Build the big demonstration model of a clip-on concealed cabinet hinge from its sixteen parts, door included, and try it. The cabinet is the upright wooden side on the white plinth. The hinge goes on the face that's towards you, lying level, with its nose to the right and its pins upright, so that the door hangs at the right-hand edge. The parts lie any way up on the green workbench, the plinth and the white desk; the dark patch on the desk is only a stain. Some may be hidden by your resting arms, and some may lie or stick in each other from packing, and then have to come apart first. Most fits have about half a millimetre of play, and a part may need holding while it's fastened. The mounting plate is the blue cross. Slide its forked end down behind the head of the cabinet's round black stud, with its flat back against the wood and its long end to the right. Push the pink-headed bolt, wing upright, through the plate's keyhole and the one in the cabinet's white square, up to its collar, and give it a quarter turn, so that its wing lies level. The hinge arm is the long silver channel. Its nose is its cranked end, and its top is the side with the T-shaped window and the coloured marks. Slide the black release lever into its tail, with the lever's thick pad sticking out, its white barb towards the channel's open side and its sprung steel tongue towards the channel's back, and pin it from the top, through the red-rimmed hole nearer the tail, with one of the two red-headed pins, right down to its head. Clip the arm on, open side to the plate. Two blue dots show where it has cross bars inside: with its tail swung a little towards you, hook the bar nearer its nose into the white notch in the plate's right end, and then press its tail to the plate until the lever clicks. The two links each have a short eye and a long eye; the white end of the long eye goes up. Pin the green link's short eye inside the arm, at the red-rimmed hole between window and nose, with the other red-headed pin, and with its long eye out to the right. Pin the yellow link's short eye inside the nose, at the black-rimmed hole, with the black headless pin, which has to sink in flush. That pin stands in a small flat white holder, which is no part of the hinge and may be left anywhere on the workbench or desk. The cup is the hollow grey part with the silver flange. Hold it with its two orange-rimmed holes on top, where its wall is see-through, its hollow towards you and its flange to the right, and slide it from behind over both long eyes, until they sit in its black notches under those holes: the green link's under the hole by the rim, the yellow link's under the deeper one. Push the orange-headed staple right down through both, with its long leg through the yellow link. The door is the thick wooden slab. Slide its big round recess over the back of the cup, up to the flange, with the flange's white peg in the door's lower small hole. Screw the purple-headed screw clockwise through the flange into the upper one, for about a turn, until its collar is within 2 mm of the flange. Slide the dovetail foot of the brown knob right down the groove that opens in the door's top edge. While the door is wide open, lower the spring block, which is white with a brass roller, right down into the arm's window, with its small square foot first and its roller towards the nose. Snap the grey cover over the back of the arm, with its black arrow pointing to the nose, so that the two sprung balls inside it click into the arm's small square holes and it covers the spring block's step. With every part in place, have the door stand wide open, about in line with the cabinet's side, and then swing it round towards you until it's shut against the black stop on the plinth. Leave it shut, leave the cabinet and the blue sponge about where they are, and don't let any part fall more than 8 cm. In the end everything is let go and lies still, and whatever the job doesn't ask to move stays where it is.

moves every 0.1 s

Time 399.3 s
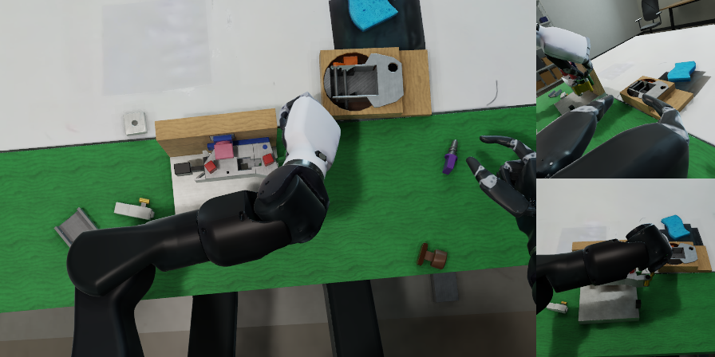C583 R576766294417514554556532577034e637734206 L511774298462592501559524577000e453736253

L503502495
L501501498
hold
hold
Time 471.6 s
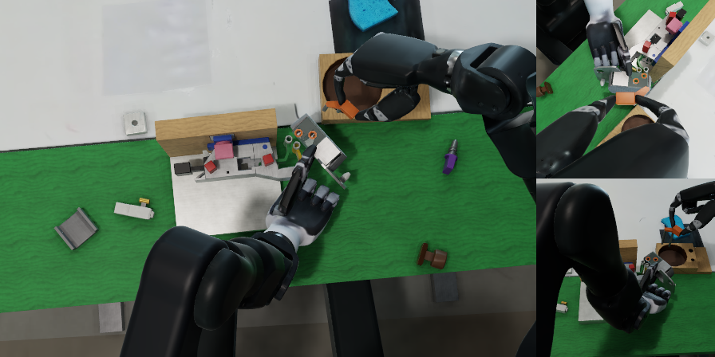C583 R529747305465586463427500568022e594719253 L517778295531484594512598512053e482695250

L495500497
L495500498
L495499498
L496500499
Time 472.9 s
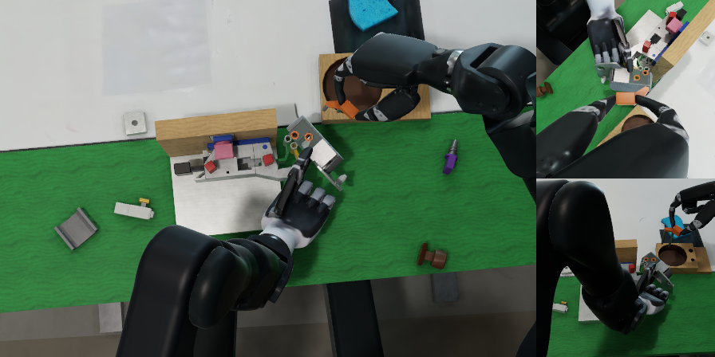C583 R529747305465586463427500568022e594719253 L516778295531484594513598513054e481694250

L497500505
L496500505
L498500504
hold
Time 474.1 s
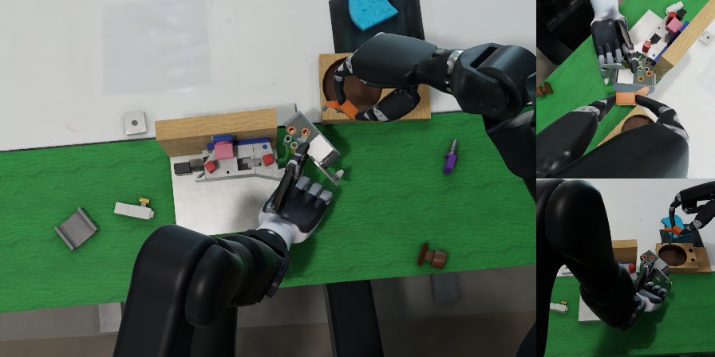C583 R529747305465586463427500568022e594719253 L515778296531484594513598512054e480694250

L498501494
L498501494
L498501496
L498501498
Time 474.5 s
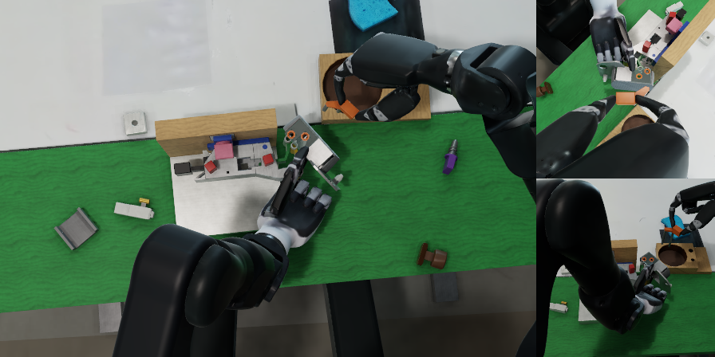C583 R529747305465586463427500568022e594719253 L515778295531484594513598512054e480694250

hold
hold
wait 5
L499501500500500501490
L499502499499500502490
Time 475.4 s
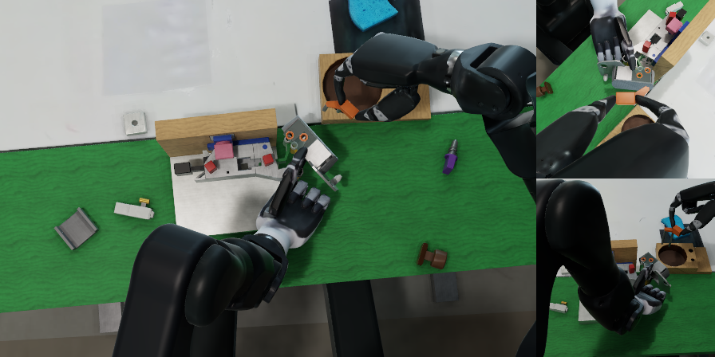C583 R529747305465586463427500568022e594719253 L514778294531484594512598513054e480694250

L499502499497500504490
L500502498496500505490
L499501498495499507490
L500500497495500507490
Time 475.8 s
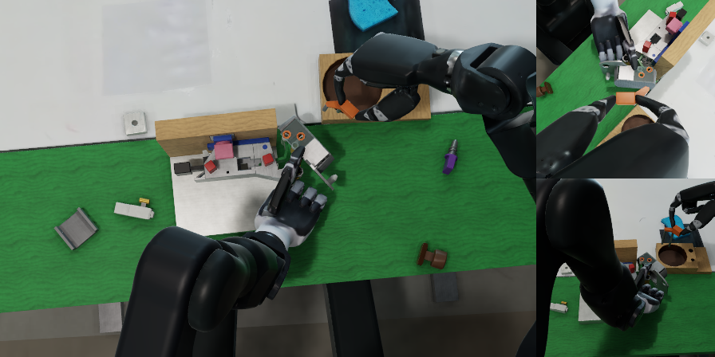C583 R529747305465586463427500568022e594719253 L513779294531491595506600508054e481692249

L501500497494500507490
L501500498495500507490
L502500498497500505490
L502500499
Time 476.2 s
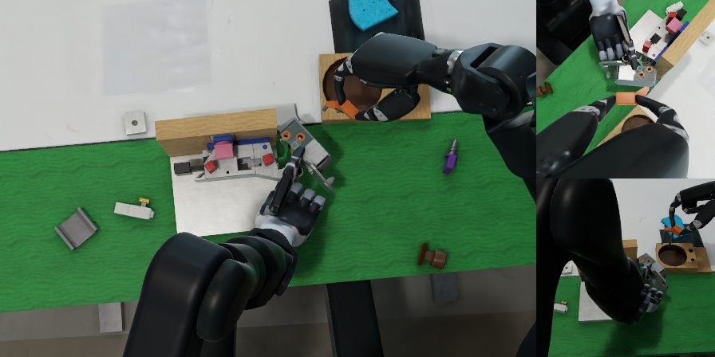C583 R529747305465586463427500568022e594719253 L512779294530498595498600503054e483689247

L502501498
L501501498
L501501498
L501501499
L501501499
L502501499
L501501499
L501501498
L501502498
L502501499
L501501499
L501501498
L501501498
L502501499
L501501499
L501501498
L501501498
L502501499
L501501499
L501501499
L501501498
L501501498
L501501499
L502501497499501500490
L502502494498501499490
L504502493498500500490
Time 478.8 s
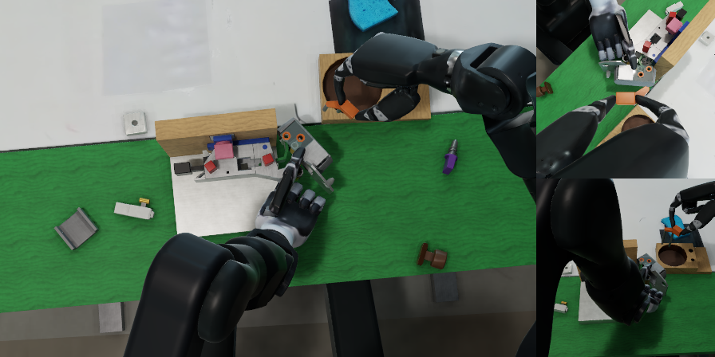C583 R529747305465586463427500568022e594719253 L512779294530498595498600503054e484689247

L506503492498499500490
L508502492499498500490
L509502491499497500490
L509502490498497500490
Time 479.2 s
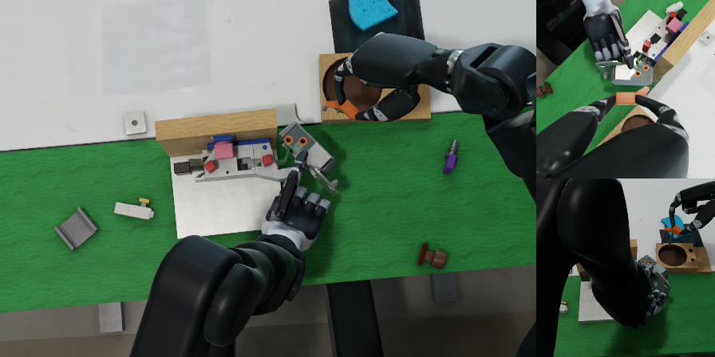C583 R529747305465586463427500568022e594719253 L514779292526498597498600502054e486689247

L510502489498498500490
L505502493
L503503495e509499496
L502502496e507499497
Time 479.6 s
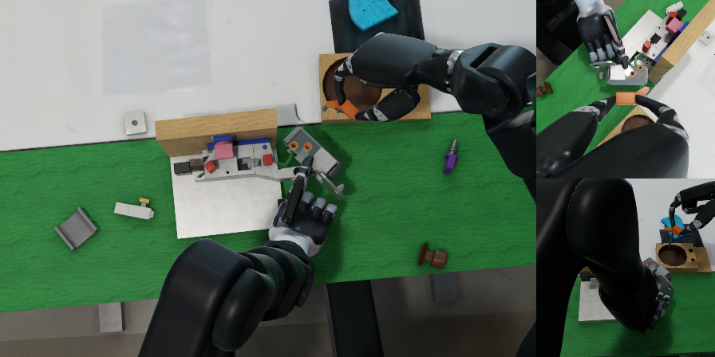C583 R529747305465586463427500568022e594719253 L515779290524499597498600502054e488688246

L503502496
L502502497
L501502497
L502502497
L502502497
L501502497
L502502497
L502502497
L502502497
L502502497
L502502497
L501501498
L501501498
L500501499
L500501499
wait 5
R492501493499500501490
R485502486498500502490
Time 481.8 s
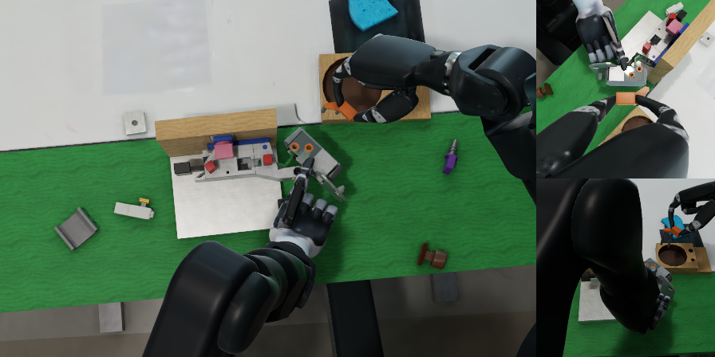C583 R527747303465586462427500568022e594719253 L516779290525499597498600501054e489688245

R488502487498500502490
R490503488498500502490
R491503489498501502490
R490503489
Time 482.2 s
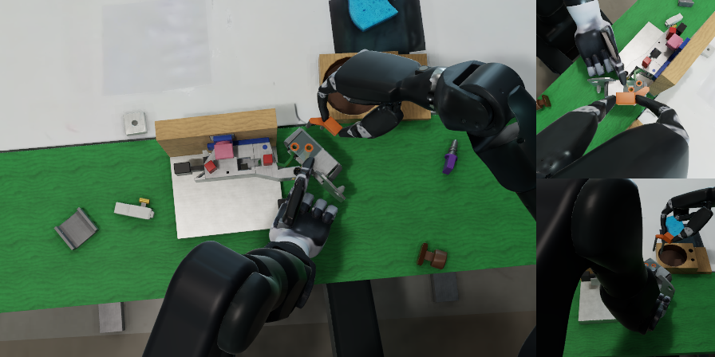C583 R523748299463584460427500568022e595721252 L516779290525499597498600501054e489688245

R493502492498500501490
R494502494
R494503494
R494504494
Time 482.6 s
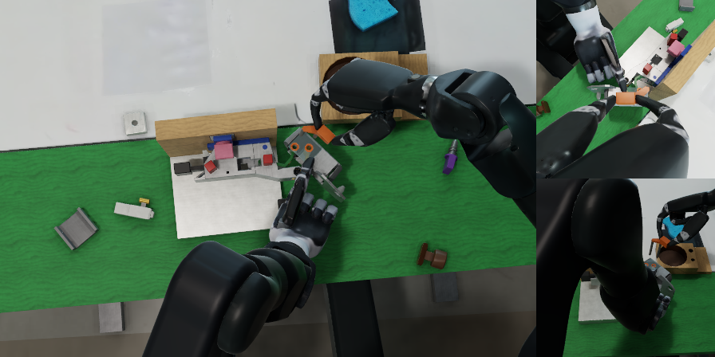C583 R521749296463583459427500568022e596722252 L516779290525499597498600501054e489688245

R495505494
R495505495
R495505495
R496503497
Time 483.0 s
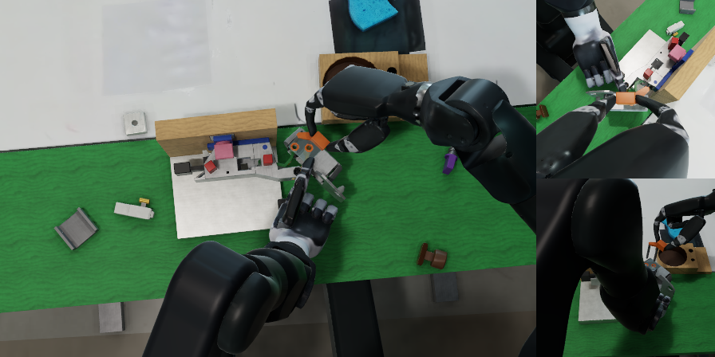C583 R519750295462583459427500568022e596723252 L516779290525499597498600501054e489688245

R498502498
hold
hold
hold
hold
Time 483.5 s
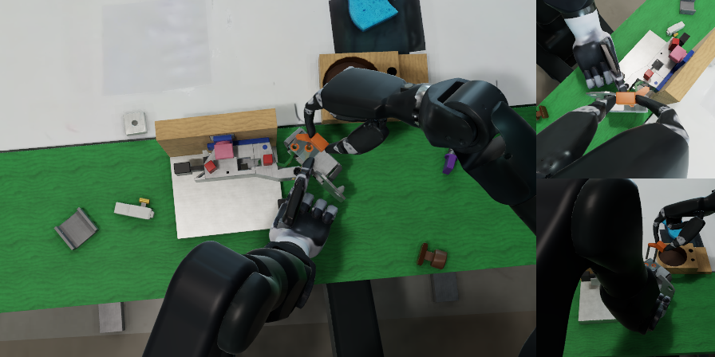C583 R519750294462583459427500568022e596724251 L516779290525499597498600501054e489688245

R499502501
R498504501
R498505502
R498506501
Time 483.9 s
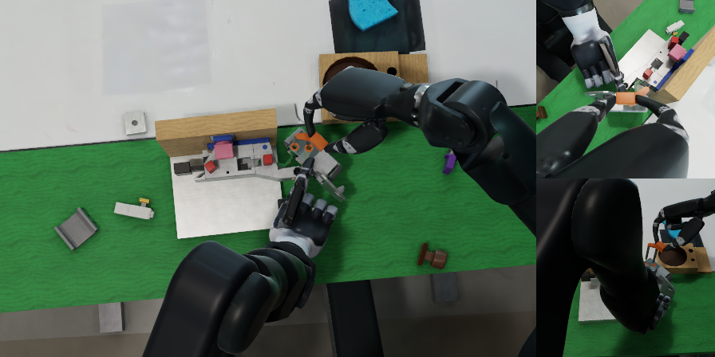C583 R519751295462583459427500569022e596724252 L516779290525499597498600501054e489688245

R498504501
R499502500
hold
hold
R499500500497499499490
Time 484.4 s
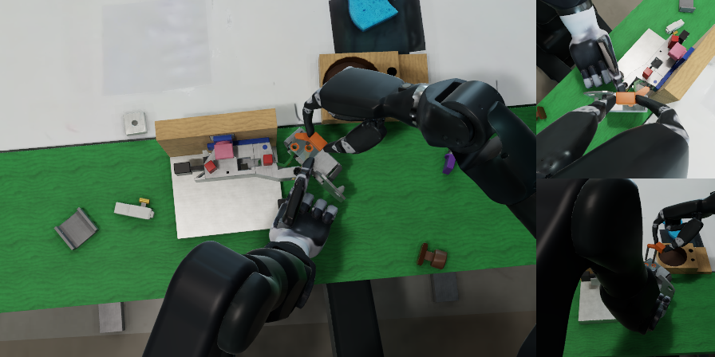C583 R519752295462583459428501569022e595724252 L516779290525499597498600501054e489688245

R499500500493499497490
R498500499494499498490
R497500499
R497499499
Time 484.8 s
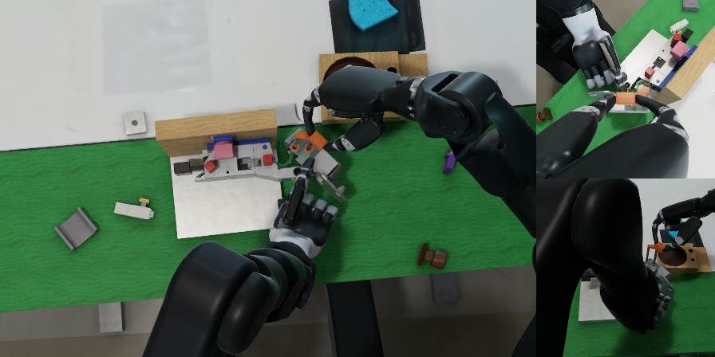C583 R519752295464581454428506569022e593724253 L516779290525499597498600501054e489688245

R498499499
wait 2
R499503498
R500505498
R500507498
R500509499
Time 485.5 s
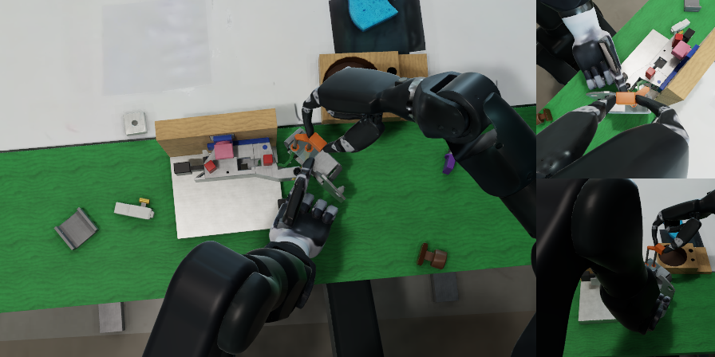C583 R519753295464581453427507568022e593724253 L516779290525499597498600501054e489688245

R499509500
R499509500
R499508499
R499509499
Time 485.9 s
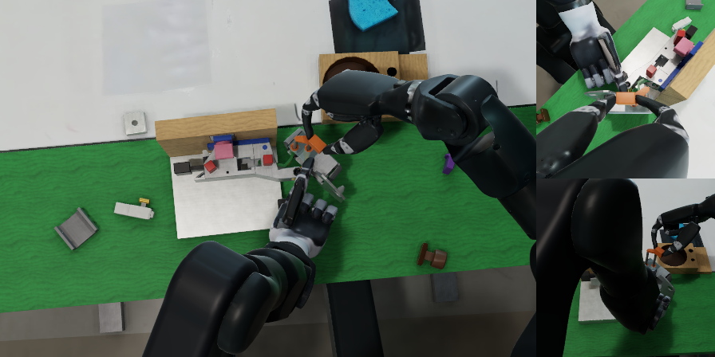C583 R519756295464581453427507568022e593726252 L516779290525499597498600501054e489688245

R499509500
R499509500
R498507500
R499503500
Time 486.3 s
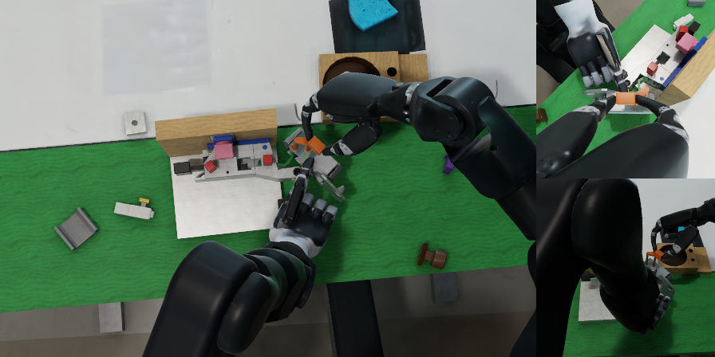C583 R519758295464581453427507568022e593727252 L516779290525499597498600501054e489688245

R499501499
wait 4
R499503500
R499506500
R499506500
R499507500
